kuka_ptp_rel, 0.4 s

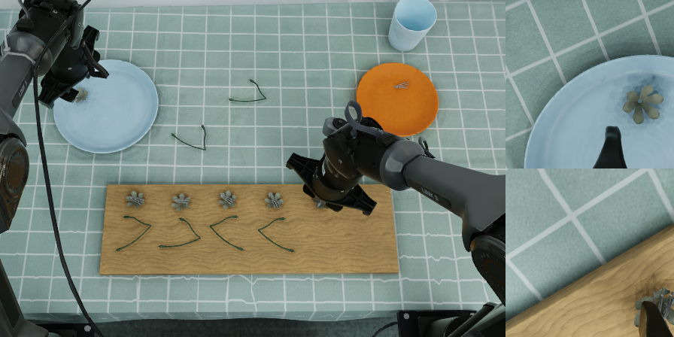R joints 36 102 -51 3 44 62, 233 -131 38, 0 0 -100, -57 -82 0, 15. L joints -7 122 -91 11 62 -78, 433 278 70, 10 18 -98, 89 -46 1, 43. Camera -2 10 847, 34 -3 -94, -3 -100 2

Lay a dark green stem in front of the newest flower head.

R: PTP_REL {A1 -0.85, A2 3.16, A3 -10.88, A4 -1.26, A5 5.27, A6 -10.81}
R: GRIP(22.4)
